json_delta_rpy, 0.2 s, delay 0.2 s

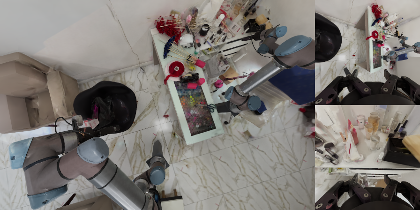R 480 -963 62, 46 -15 -87, -31 -95 0, 87. L 439 437 534, -21 -53 -82, -31 -76 58, 88. Camera 361 221 1114, 8 -6 -99, -58 -81 0

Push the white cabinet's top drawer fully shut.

{"right": {"grip": 1.00}}
